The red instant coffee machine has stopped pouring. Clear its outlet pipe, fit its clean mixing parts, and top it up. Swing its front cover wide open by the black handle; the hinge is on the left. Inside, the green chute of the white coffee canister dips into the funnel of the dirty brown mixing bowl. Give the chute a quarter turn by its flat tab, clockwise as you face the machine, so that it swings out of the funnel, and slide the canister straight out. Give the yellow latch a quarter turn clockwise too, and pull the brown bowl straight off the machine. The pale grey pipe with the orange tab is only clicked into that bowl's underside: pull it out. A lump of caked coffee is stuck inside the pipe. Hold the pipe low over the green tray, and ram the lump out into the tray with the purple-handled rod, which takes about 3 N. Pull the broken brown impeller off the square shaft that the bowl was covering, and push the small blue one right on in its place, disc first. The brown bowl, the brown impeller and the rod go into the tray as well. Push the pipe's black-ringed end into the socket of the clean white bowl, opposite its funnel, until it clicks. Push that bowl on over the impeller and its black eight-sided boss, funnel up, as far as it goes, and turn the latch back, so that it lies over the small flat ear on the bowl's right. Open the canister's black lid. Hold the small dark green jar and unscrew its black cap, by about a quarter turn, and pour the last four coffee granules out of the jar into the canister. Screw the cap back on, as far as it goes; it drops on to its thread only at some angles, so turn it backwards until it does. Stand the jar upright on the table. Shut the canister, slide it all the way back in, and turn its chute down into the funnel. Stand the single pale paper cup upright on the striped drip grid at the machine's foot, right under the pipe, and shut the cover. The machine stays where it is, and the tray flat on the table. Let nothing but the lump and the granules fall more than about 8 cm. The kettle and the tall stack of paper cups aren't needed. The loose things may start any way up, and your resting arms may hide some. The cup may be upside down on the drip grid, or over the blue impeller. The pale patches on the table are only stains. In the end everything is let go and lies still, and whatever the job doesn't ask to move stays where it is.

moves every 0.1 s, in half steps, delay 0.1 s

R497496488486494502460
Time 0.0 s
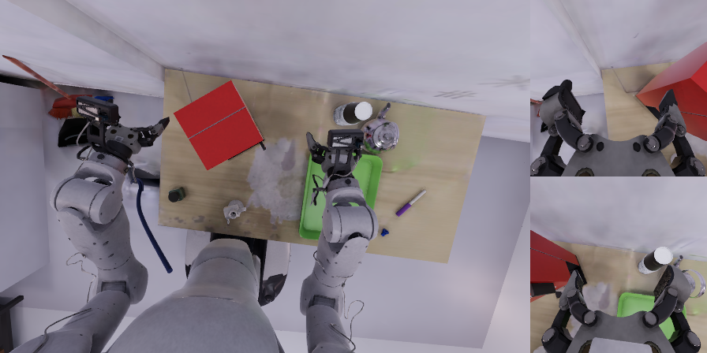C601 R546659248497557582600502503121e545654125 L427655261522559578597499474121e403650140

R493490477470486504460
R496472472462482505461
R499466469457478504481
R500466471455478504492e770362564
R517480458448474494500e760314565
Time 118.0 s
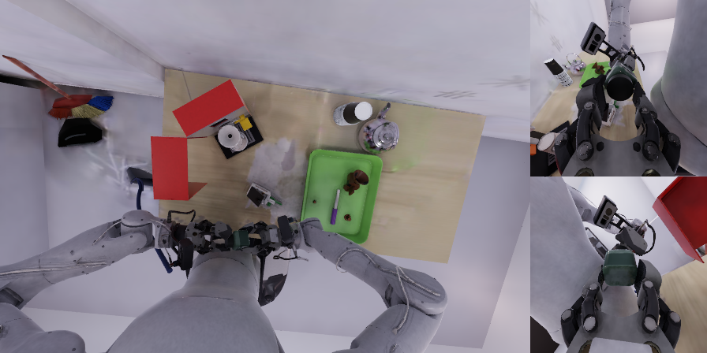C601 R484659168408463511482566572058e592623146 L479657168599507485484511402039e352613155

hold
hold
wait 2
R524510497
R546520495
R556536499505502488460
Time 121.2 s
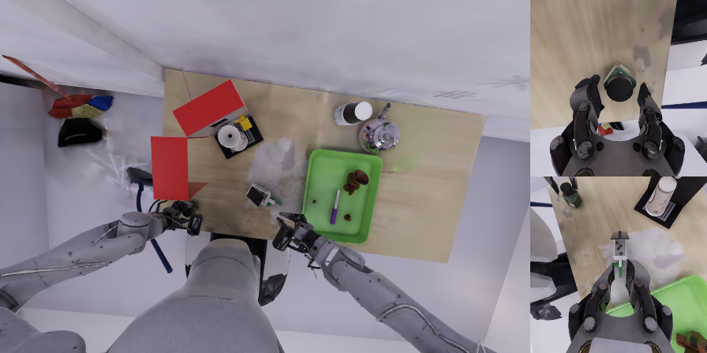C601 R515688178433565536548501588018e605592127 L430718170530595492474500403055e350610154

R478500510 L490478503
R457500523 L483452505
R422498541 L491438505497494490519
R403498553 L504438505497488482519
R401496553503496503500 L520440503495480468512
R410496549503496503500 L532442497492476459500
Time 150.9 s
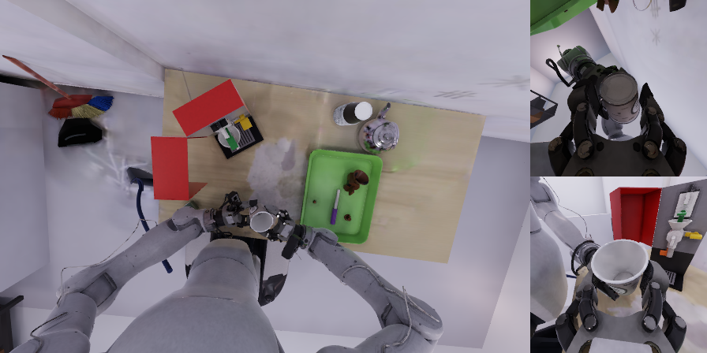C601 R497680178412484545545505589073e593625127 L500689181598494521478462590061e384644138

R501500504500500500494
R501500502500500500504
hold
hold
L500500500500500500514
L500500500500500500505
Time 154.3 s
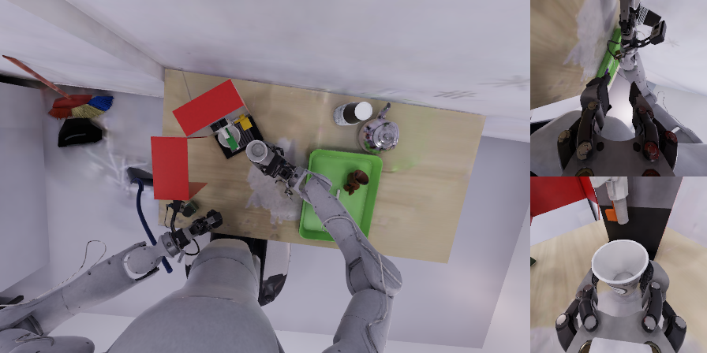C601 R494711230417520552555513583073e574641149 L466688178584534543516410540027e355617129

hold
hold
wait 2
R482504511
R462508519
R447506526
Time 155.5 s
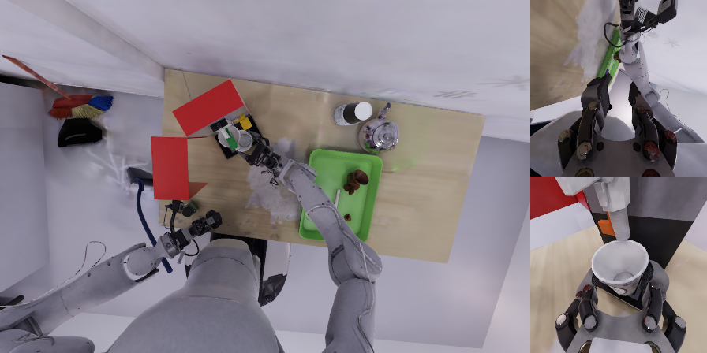C601 R481713239417521552555513582073e562644156 L466688178583534544516409539026e355617128

R470504519
R479508512
R489506505502500499518
R494502500502500499518
R499502498500500500513
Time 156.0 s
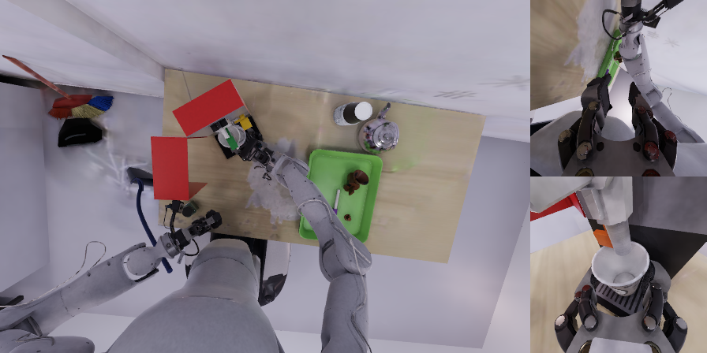C601 R476713243417520553556512582082e556645160 L466688178583534544516409539026e355617128

hold
hold
hold
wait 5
R520496484 L485496504512504507474
R544490471 L469494509525506514474
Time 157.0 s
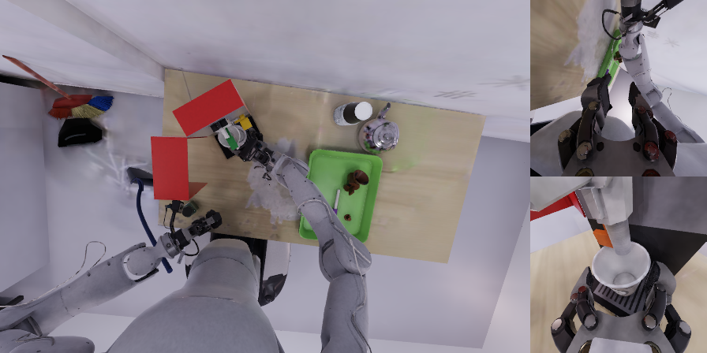C601 R476713242417520553555512582090e558645159 L466688178583534544517409538020e354616129

R583482457499504498500 L456492513537508519486
R607472453501506496500 L449490512544512523500
R621462457502512493500 L442490517545514525500
R624452467504516491500 L440488517544514523500
R622446469504518491500 L441488519545516520500
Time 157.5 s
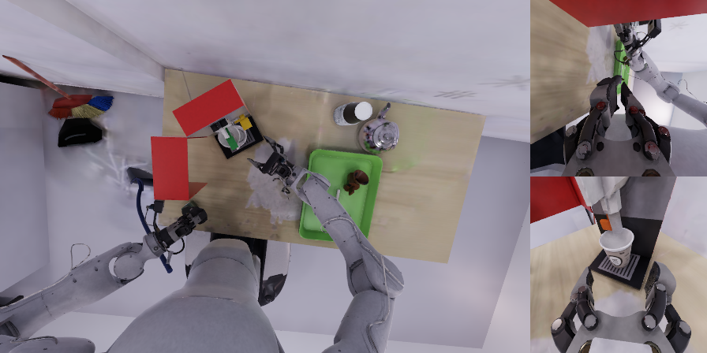C601 R496706232421521557560510579090e577638147 L454685182581532548536407501000e349608132

R622446469504518491500e579436427 L439492520545520520500
R620448468502518491500e568430433 L436492523545520520500
R620448470502518491500 L434490523545520520500
R604454472502516491500 L434492523543522521500
R591462476502514491500 L434492525543522521500
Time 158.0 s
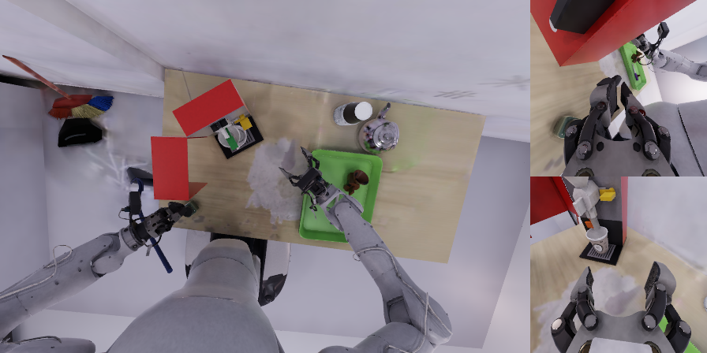C601 R525693226432524570572504569090e594623132 L438681187585526546547423457000e345599139

R563472482502508493500 L434490525545522520500
R544482487501506496500 L434490523545522520500
R522490496 L438492532544518523500
R508496498 L443492541543514525500
R502496501 L458488558542508530500
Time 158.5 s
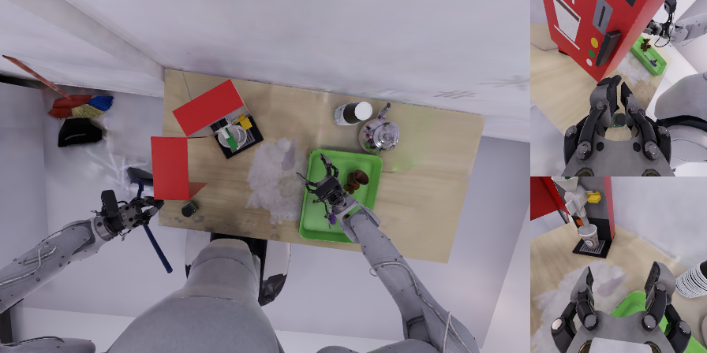C601 R536688222438526574577501564090e600613128 L423678193588525540547456423000e343591145

R502496501 L469486573540502532500
R502498501 L484482575533498528500
L491484569528494525500
L496486551520496519500
L500490535514498513500
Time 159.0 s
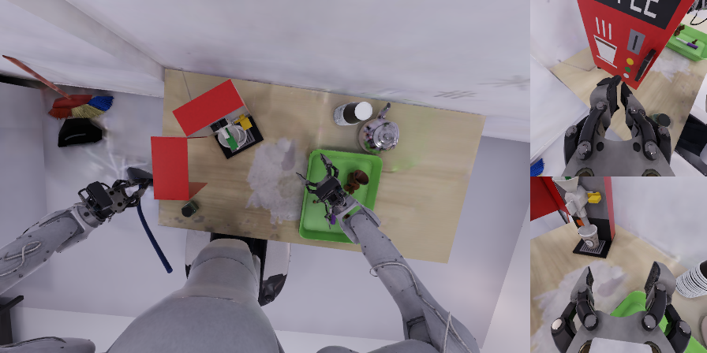C601 R536688222438526574577501564090e600612128 L417675210581533549553494416000e343584151

L499494519506498507500
L502496506
L501500502
hold
hold
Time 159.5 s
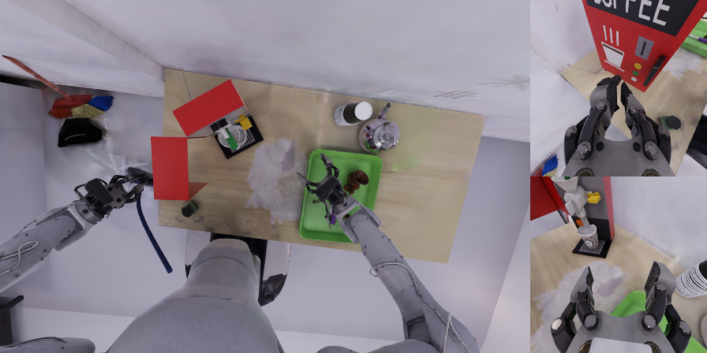C601 R537687222438526574577501564090e600612128 L416674213579535551554500416000e343583152

L519500501
L540500501
L556496501
L559496504
L561496495
L561496489
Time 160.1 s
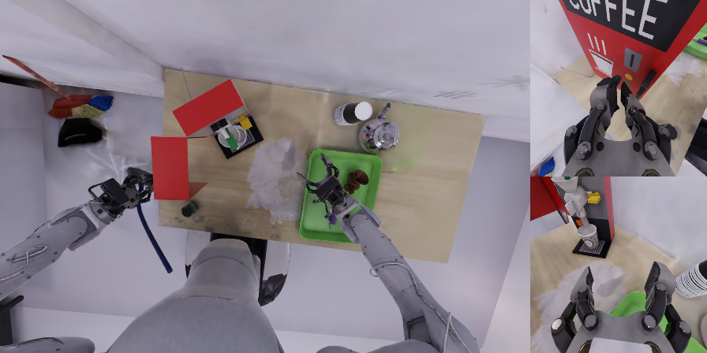C601 R537687222438526574577501564090e600612128 L427675213579536551554500416000e343588148

L575498470501496498500
L588500458501494498500
L599498455
L600498465
L603496481499496496500
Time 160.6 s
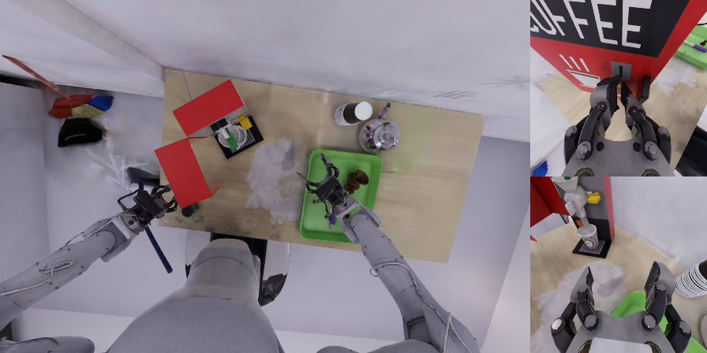C601 R537687222438526574577501564090e600612128 L446676205577535553556501417000e346602141

L605496489
L607494505
L606494520501498496500e569600480
L599494540501492498500e580598488
L592498551501486498500
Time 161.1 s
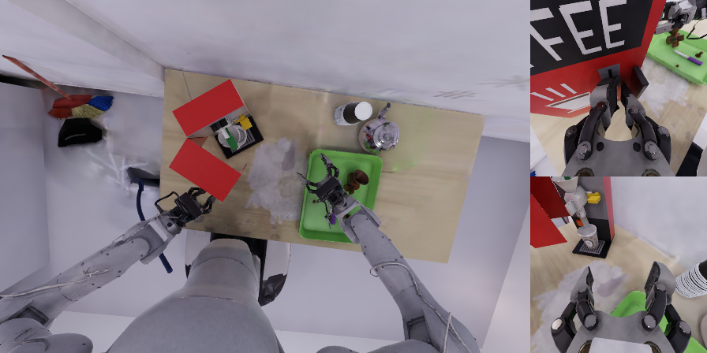C601 R537687222438526574577501564090e600612128 L472676205576535555558501419000e359624135

L583498566501482498500
L577500572499478498500
L564498579501468498500
L557498582501460498500
L543500571499460498500
